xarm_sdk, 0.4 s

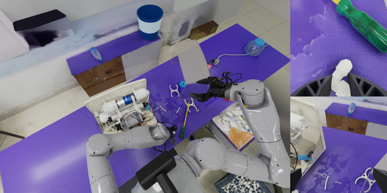R 257 -421 354, 76 30 -58, 35 -94 -3, 89. L 172 -254 16, -5 -49 -87, -100 10 1, 26. Camera 82 29 1018, 39 -25 -89, -55 -84 0
right.set_servo_cartesian([257.1, -421.4, 353.9, -177.0, -54.4, 18.1])
right.set_gripper_position(845)
left.set_servo_cartesian([171.6, -253.8, 16.4, 179.5, -29.6, -95.2])
left.set_gripper_position(249)

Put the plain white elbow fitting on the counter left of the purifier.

right.set_gripper_position(844)
left.set_servo_cartesian([182.2, -191.4, 61.9, 180.3, -30.2, -93.5])
left.set_gripper_position(146)
